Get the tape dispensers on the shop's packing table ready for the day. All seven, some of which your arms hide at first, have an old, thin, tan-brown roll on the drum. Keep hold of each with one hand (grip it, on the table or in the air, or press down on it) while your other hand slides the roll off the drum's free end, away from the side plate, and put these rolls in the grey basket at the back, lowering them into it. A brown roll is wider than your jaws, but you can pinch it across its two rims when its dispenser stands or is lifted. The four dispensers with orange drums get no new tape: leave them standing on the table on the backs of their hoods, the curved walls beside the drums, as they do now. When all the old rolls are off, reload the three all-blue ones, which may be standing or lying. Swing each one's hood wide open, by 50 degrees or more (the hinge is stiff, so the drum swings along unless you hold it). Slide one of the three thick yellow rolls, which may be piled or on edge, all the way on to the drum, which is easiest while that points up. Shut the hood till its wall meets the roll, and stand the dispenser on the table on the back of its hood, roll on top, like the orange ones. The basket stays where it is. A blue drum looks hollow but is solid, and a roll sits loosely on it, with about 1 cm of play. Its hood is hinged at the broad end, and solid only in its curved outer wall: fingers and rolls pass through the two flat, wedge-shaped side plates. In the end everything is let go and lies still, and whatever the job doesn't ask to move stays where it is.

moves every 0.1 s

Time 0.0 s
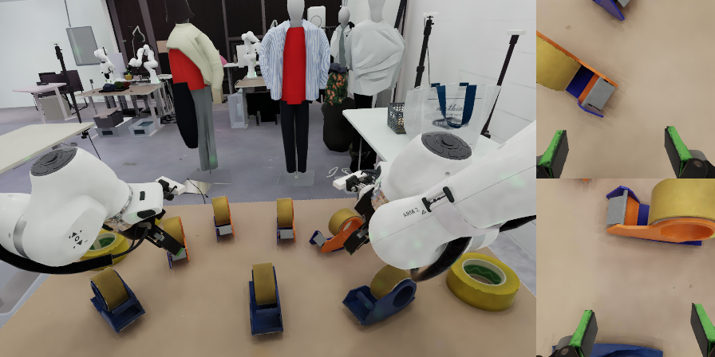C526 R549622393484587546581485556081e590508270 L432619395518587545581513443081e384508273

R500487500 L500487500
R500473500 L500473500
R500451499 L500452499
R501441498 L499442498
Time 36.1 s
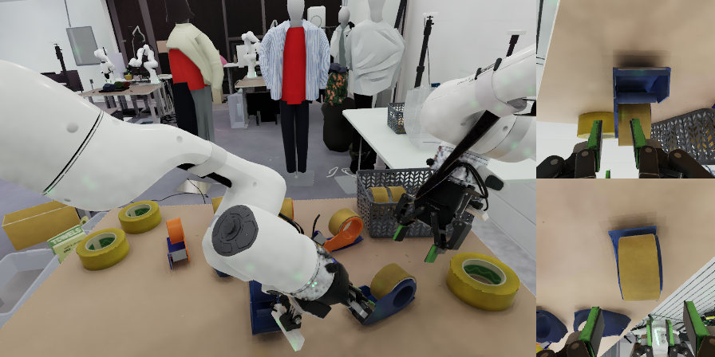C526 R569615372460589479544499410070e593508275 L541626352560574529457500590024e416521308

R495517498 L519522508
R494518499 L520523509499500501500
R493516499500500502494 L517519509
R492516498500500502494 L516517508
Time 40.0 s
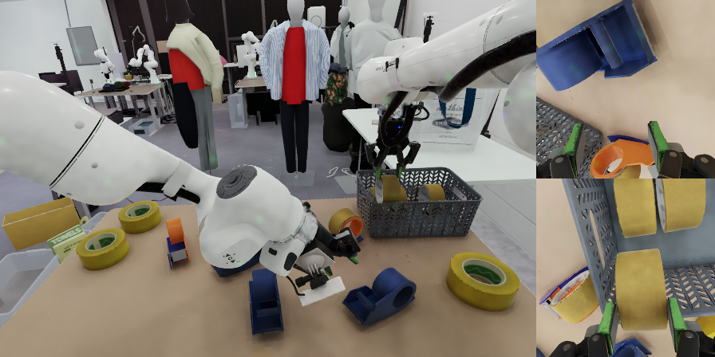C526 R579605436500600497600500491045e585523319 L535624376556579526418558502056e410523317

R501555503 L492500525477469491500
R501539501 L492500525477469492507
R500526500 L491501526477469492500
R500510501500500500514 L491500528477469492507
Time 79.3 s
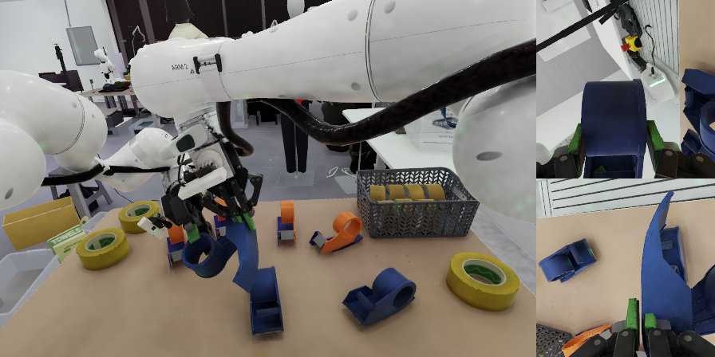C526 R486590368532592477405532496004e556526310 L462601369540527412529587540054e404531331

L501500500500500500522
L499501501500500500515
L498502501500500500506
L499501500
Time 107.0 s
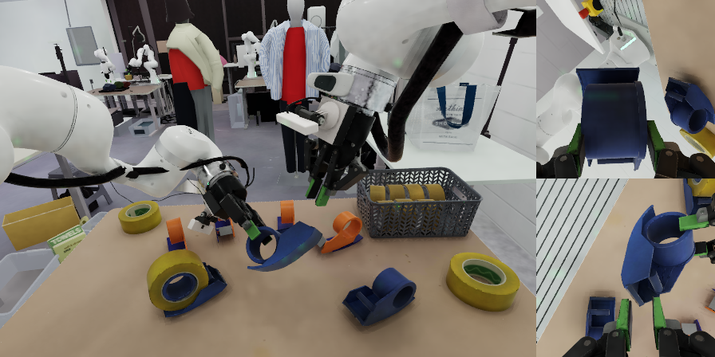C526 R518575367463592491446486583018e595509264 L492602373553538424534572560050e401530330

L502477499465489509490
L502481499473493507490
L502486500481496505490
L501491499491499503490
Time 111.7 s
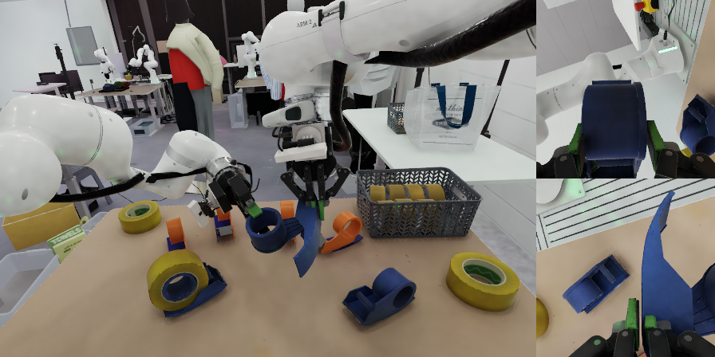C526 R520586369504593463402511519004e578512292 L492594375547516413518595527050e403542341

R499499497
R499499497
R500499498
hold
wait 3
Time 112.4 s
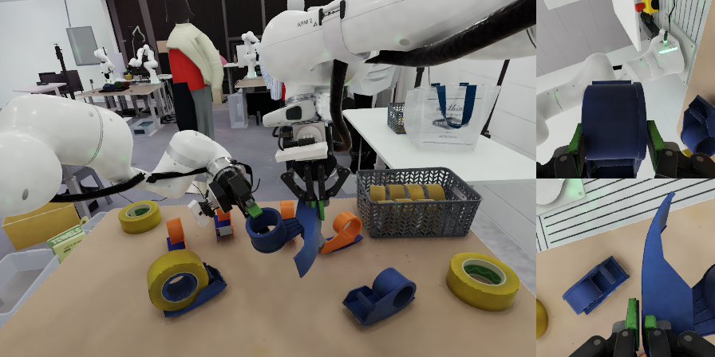C526 R520586369503593463402511519004e578512292 L493594375547516413518595527050e403543341

L500501501500500500522
L500501501500500500522
L500501501500500500522
R498501502 L501497499500500500514
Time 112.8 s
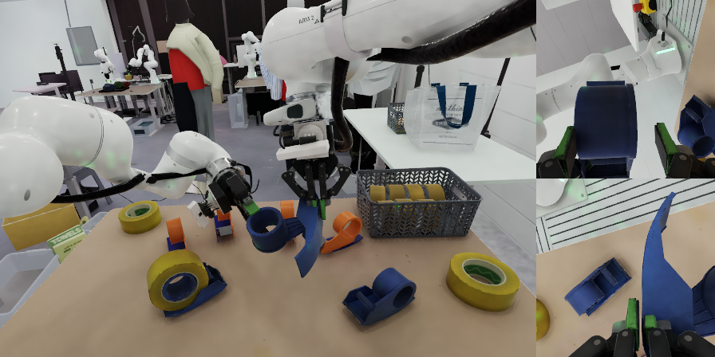C526 R520585368503593462402511518004e579512292 L492595375547517413518594528069e403543342

R498503502 L502496498500500500506
R498503502 L502497498
hold
hold
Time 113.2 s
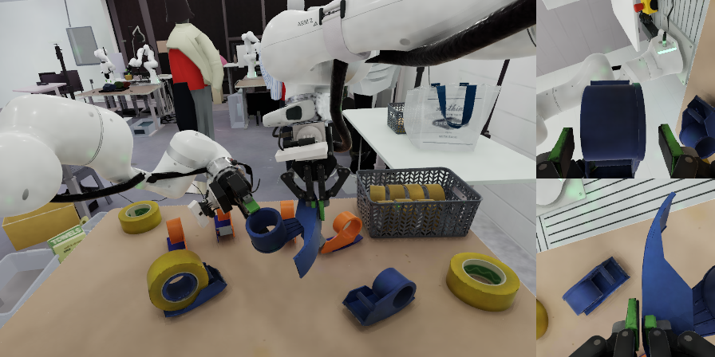C526 R520586369503593463402511518004e578512292 L493594375547516413518595527072e403543341

hold
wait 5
L493498513
L486495525
R488495500499504499496 L469495537504501500500
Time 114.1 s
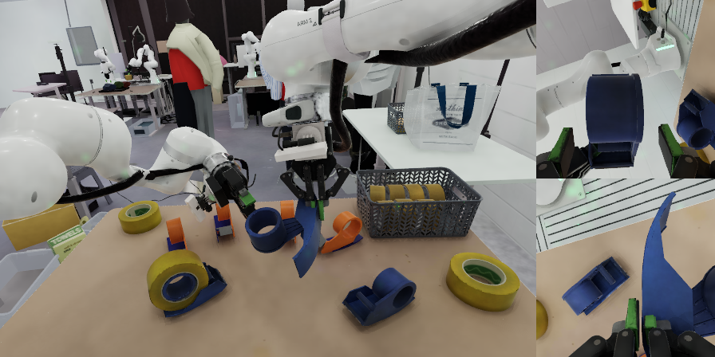C526 R519586369503593463403511520004e578512293 L489593382548517414518594529072e401545343

R475490501498508498496 L458499539509501500500
R460490501496512498496 L448501537516501501496
R454493502495514498496 L442503533519501501500
R452497503495515499496 L441505531520502502493
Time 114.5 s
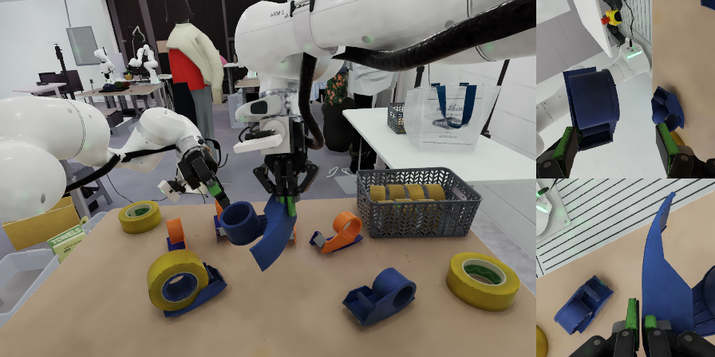C526 R503583369498591458408515536004e572516300 L467593397548537420517585549068e396547346

R451497502495515499496 L441505530520502502500
R452498502495515499496 L442506531520502502495
R452498502495515499496 L442506531520502502500
R452499503495515500496 L442506532520503502500
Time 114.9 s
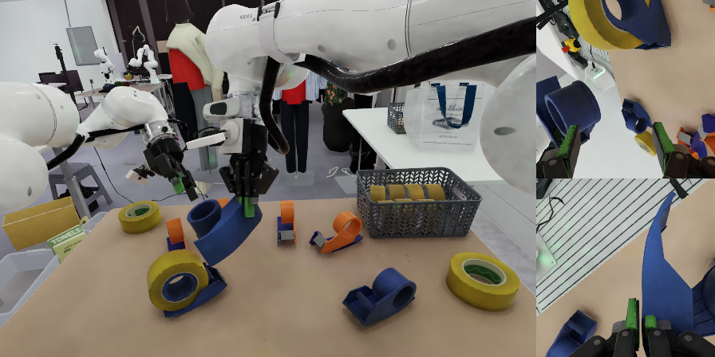C526 R483583370489588453419520555004e563522309 L443595411545559433517567572063e390544344

R452498502495515500496 L442506532520503502500
R452502503495515500496 L442506532519503503495
R452506503495515500496 L441505532519503503495
R462510502497511500496 L442505532519504503494
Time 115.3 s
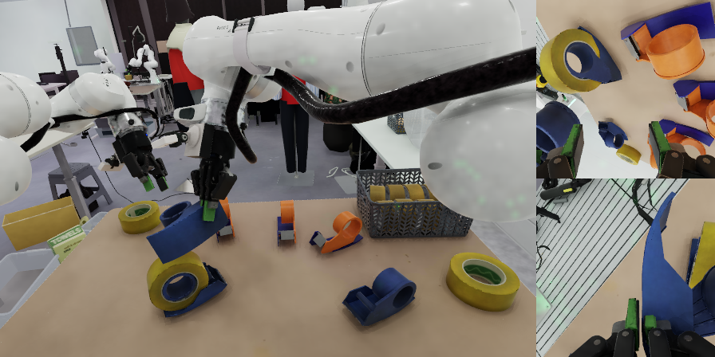C526 R464585371479584450432524569004e556529315 L419597425541578452518545587057e384541342

R474510502498508501496 L442506533520504504500
R489504500499504500496 L442509532519504504495
R497500501 L443513531519504504500
L447525529517504504500
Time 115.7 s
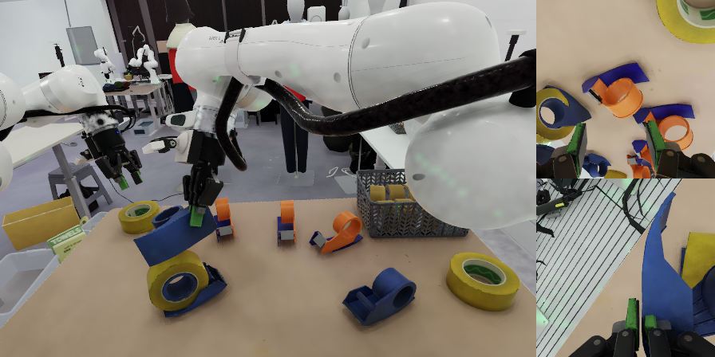C526 R459587372476584450436525572004e554532317 L395601439534590474522520596052e379538340

L450534527516504504500
L460546522513504504500
L465551519512503504500
L478542512508502503500
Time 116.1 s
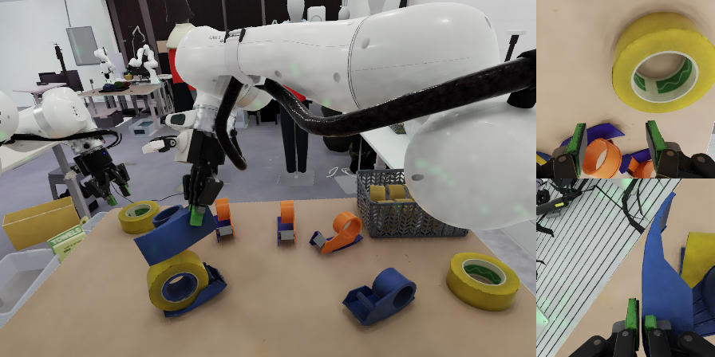C526 R459587372477584450436525572004e554532317 L378619449529595490525503597052e376537339

L486530508505501501500
L494512503
L498504502
hold
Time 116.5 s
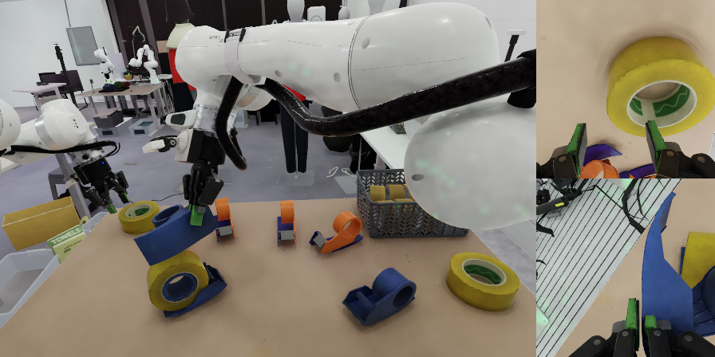C526 R459587372477584450436525572004e554532317 L376624450529595492526500597052e376537339

hold
hold
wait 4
L502509500
L504517499
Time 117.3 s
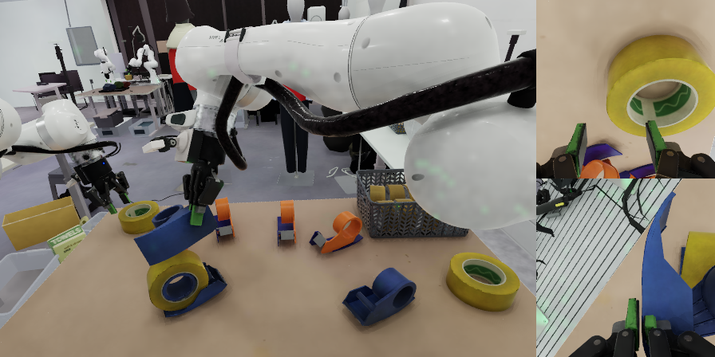C526 R459587372477584450436525572004e554532317 L376626450529595492526501597052e376538339

L506525499
L507525499
L506521499
L506519499
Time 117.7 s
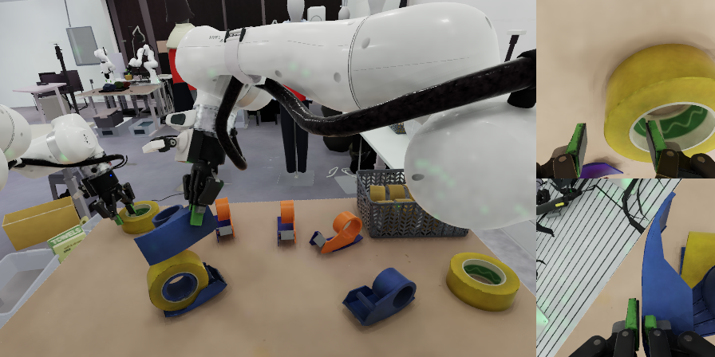C526 R459587372477584450436525572004e554532317 L378635449528596492526501597052e377539340

L504510500501500500460
L502503500501500500460
L500498500500500500460
L500499499500500500461
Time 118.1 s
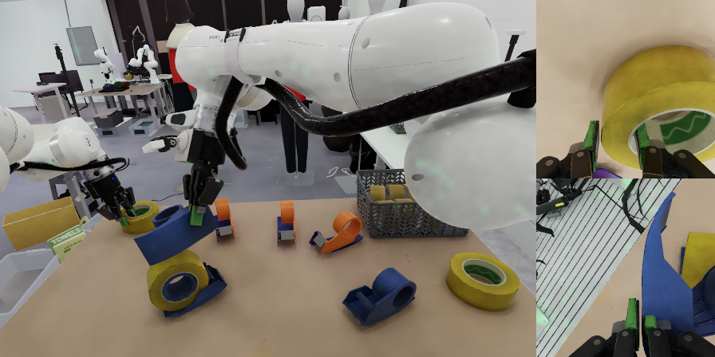C526 R459587372477584450436525572004e554532317 L379637449528596492526500597029e377539341

L500500499500500500471
L500500500500500500472
L500500500500500500472
L500500500500500500472
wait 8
L500487499500501500490
L501473497
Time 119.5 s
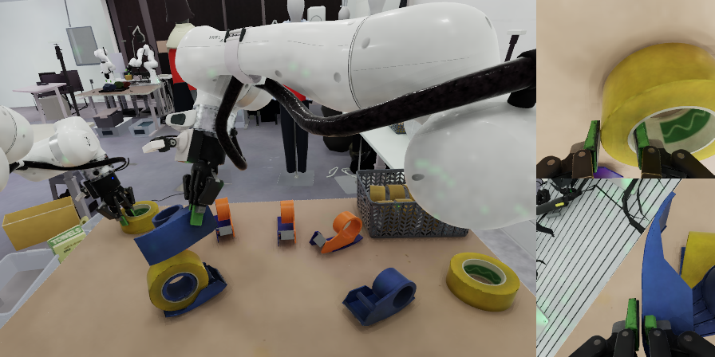C526 R459587372477584450436525572004e554532317 L379635449528596492527500596028e377538339

L504452486501510500490
L507442476502518500490
L512445464502527499490
L513453458503532498490
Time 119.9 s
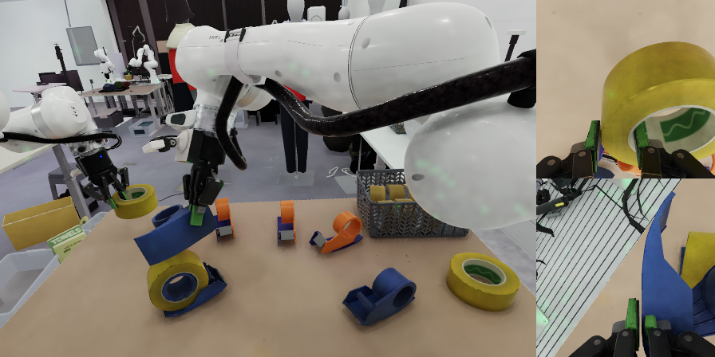C526 R459587372477584450436525572004e554532317 L383613438526596487555497583028e379528330

L514462452503534497490
L514465450503535497490
L515466449503537496490
L516466451502537495490
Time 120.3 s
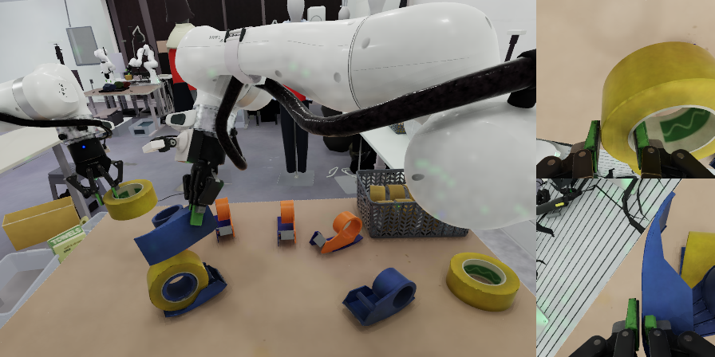C526 R459587372477584450436525572004e554532317 L389599418522595478590490543027e382517315

L514465451502536494490
L514465450501536493490
L512470458501530493490
L510476465500524495490
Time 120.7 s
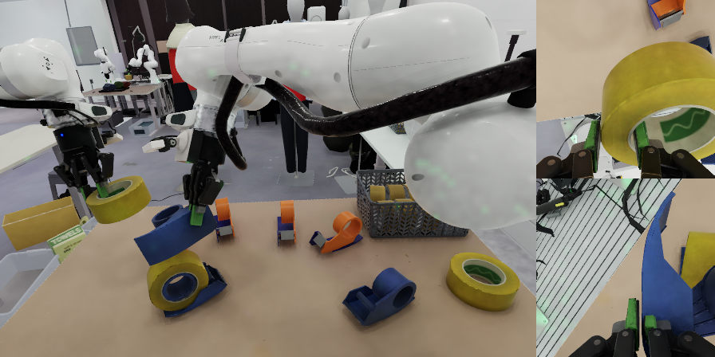C526 R459587372477584450436525572004e554532317 L395586399518593469598480497027e385511301

L514478468500522494490
L522475463500524494490
L536473463501518495490
L545476466500512496490
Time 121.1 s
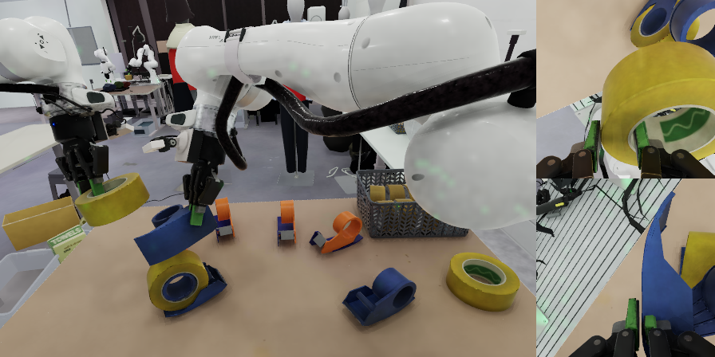C526 R459587372477584450436525572004e554532317 L406576385515592465591473469027e387509291

L540486478500506498490
L528492488
L512496497
L505497498
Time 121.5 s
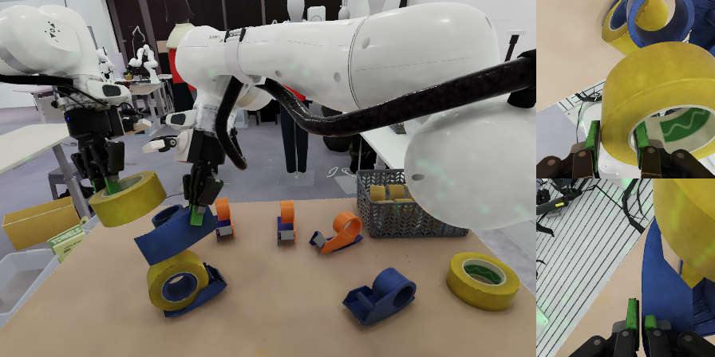C526 R459587372477584450436525572004e554532317 L416573380515592464590472466027e389508287

L500498500
hold
L500498500
L500498500
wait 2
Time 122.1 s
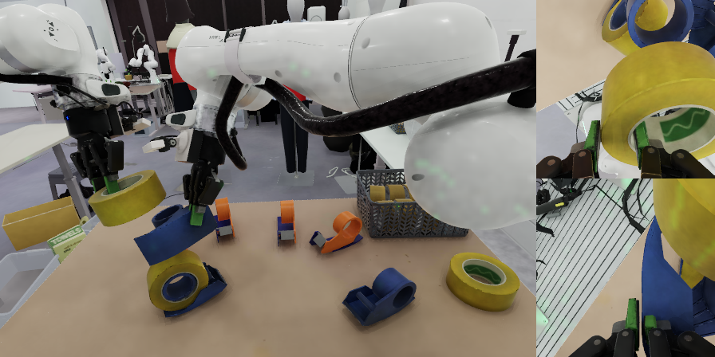C526 R459587372477584450436525572004e554532317 L415573380515592464590472466027e389509288

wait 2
L505506509499500499490
L510512518498500499490
L514519529497500498490
L516520531497499499490
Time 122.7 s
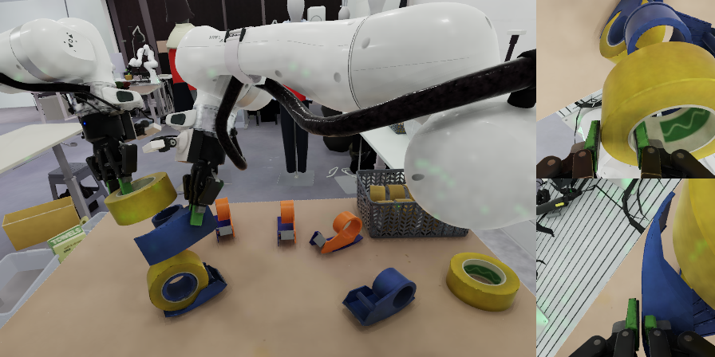C526 R459587372477584450436525572004e554532317 L419579388517591461589469467027e389510296

L513516524498499499490
L511514517
L507512507
L505512502
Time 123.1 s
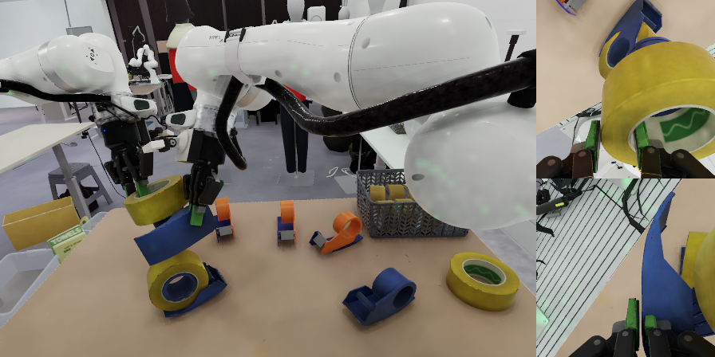C526 R459587372477584450436525572004e554532317 L423584393518590460589468468027e389512304

L504512499
L504513499
L505516498
L506519498
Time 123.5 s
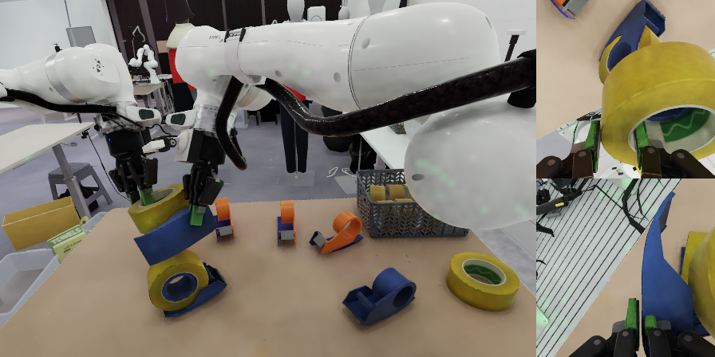C526 R459587372477584450436525572004e554532317 L425590393518590460589468468027e389512304

L507518498
L506515498
L503508499499500500517
L501504500499500500517
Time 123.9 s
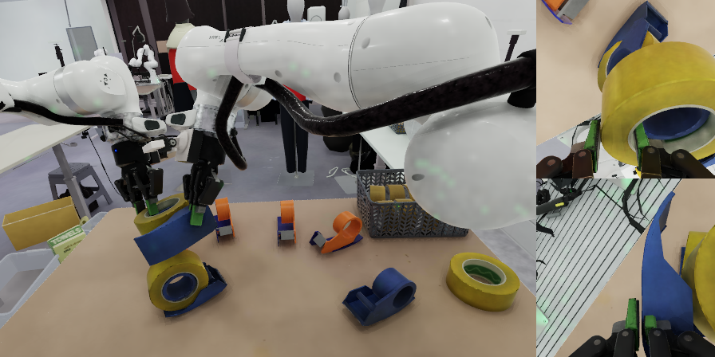C526 R459587372477584450436525572004e554532317 L426595392518590460589468468031e390513304

L501500501500500500517
L500501500500500500509
R498498500 L500502499
L500503499
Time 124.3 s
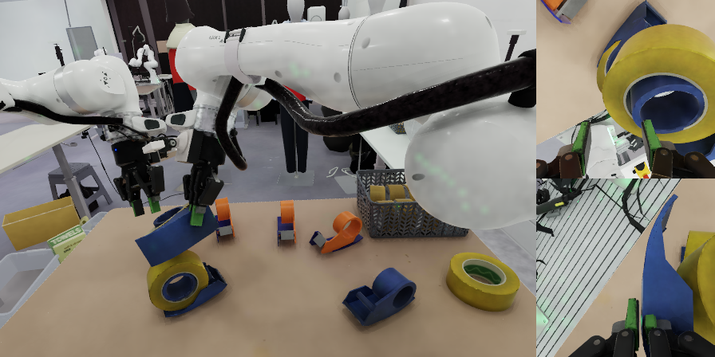C526 R459587372477584451436525572005e554532317 L426594392518590459589467468044e390513305

hold
hold
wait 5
R501500500
R500499500500500501496 L497493500501499501500
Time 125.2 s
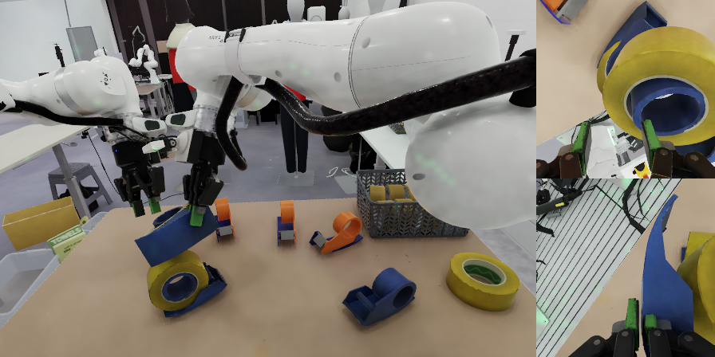C526 R459587372477584450436525572005e554532317 L426595392518590460589468468044e389513304

R499498500500499502496 L494486500
R497497500501497503496 L489476499499498498505
R496496500501496504496 L484472498497497495505
R491491499502494509496 L474468499494494481512
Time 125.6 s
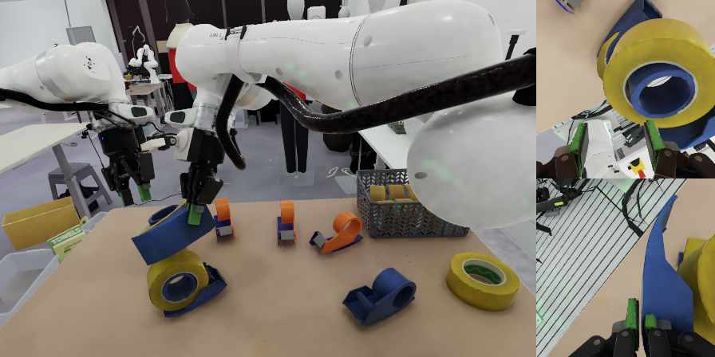C526 R457586371474583451431520569005e555531316 L421585392525588459588462472050e387512304

R488488498503491513496 L466465498491493470509
R486487497504489515496 L458470498490492458518
R486488496503488515496 L462477499491493454512
R484489498503489515496 L470487498492493453518
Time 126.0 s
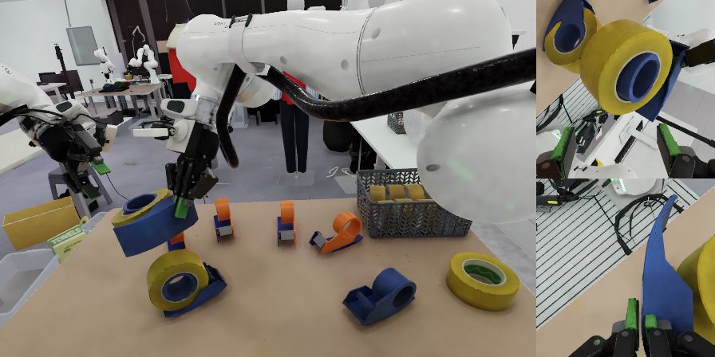C526 R451580370465579450418500558005e556530316 L405574391573552454553416489070e377515310

R486490500503490515496 L472489497494494455509
R486491500503491513496 L483497495498494462510
R488492499502491512496 L491503494500495469500
R490494500502493509496 L498505494501496477500
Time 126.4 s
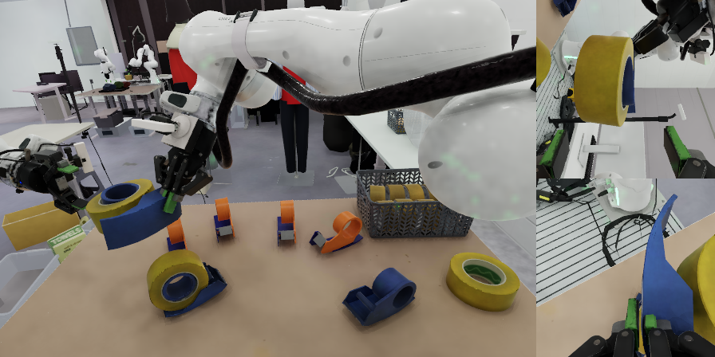C526 R446577370458574448413483546005e556530317 L398575389591506460504400494080e367521318

R491495501501495508496 L496502496500496481500
R495497500501497504496 L496500498500498490500
R497499500 L499498498500500497500
L502497501
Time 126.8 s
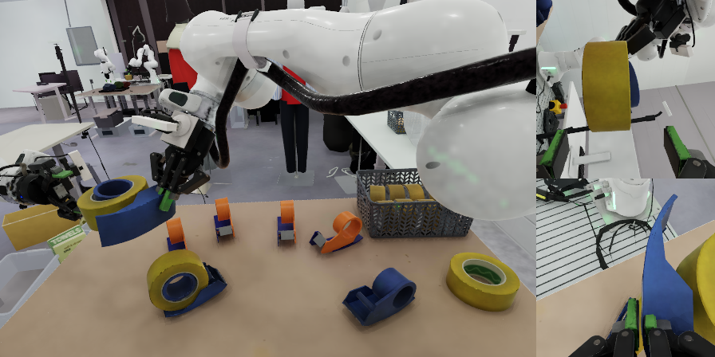C526 R445576370456573448413478543005e556531318 L397575388592494462492401494080e365523320

hold
hold
hold
hold
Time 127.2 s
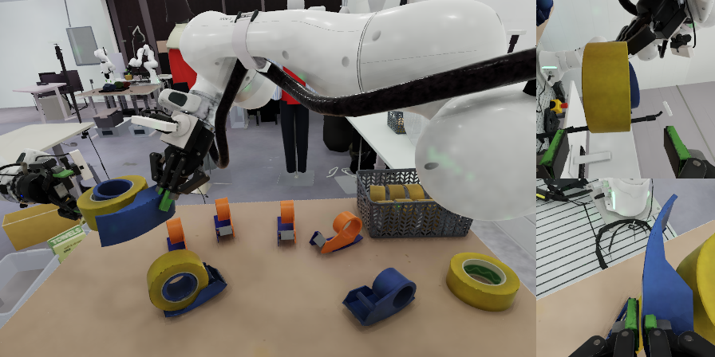C526 R445576370456573448413477543005e556531318 L397575388592494462492400495080e365523320

hold
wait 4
L510501494498497500500
L521503488495495500500
L531502485496495500500
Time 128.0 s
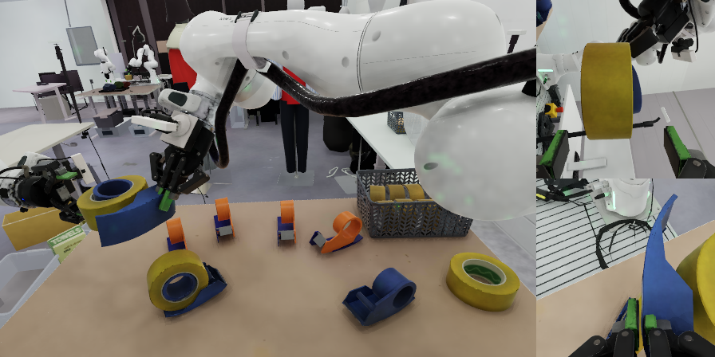C526 R445576370456573448412478543005e556531318 L400575386593493464492400498080e367521317

L532500488
L529498492
L528499492
L524499492500499503500
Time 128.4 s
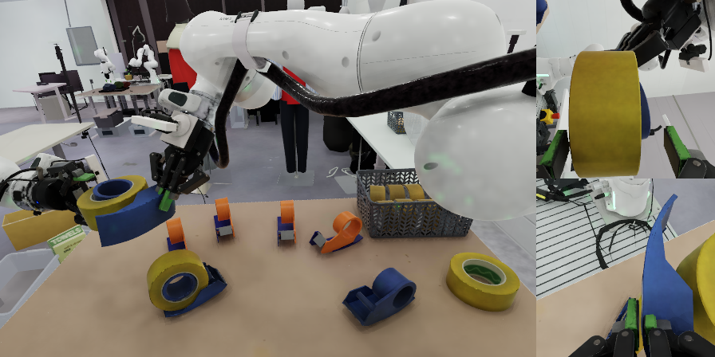C526 R445576370456573448412478543005e556531318 L414575381594493466492400499080e372516310

L520498493500499506500
L511496496501499512489
L504497498501499517489
L500497499501499516487
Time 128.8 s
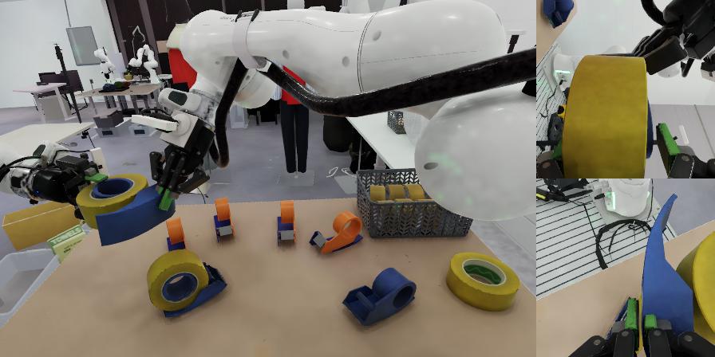C526 R445575370456573448412477543005e556531318 L418573379594511467511401497068e377512302

L501496499500499511495
L501501500500500505460
L501502500500500501460
L501500499500500500460
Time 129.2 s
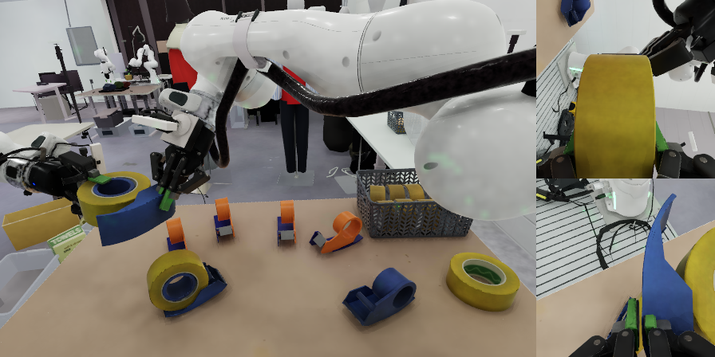C526 R445576370456573448412478543004e556531318 L418573379593518468518402497054e378511298

L501498500500500499460
L501498500500500499460
L502498500500500499460
L502498500
L502499500
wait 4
R499500500500502500496 L501499499500499500490
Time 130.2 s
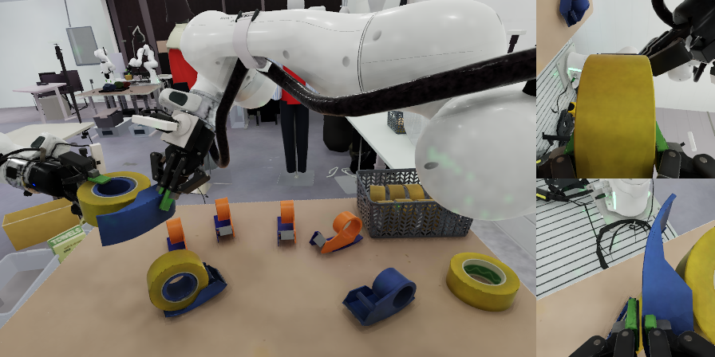C526 R445576370456573448413478543004e556531318 L418573379593518468518402497054e379511298

R498500500500503500496 L501499498500498500490
R497500499499505500496 L501499496501495500490
R497501498499507501496 L501499494501494500490
R496501498498508501496 L502499493502492500490
